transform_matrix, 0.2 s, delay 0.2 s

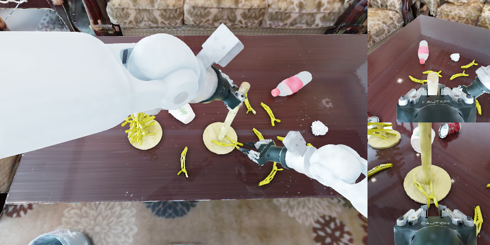R 537 -225 31, 44 47 -77, 73 -68 0, 23. L 587 -157 298, 36 -62 -70, -87 -50 0, 21. Camera 302 0 707, 45 -1 -89, -1 -100 1
right matrix: 0.527 0.730 0.436 0.537 0.560 -0.684 0.467 -0.225 0.639 -0.002 -0.769 0.031; gripper: 0.023
left matrix: 0.345 -0.869 0.355 0.587 -0.611 -0.495 -0.618 -0.157 0.713 -0.004 -0.701 0.298; gripper: 0.021

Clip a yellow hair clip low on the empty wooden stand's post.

right matrix: 0.526 0.729 0.438 0.555 0.560 -0.684 0.468 -0.207 0.641 0.000 -0.768 0.032; gripper: 0.050
left matrix: 0.345 -0.870 0.353 0.586 -0.615 -0.493 -0.615 -0.156 0.709 -0.004 -0.705 0.296; gripper: 0.009
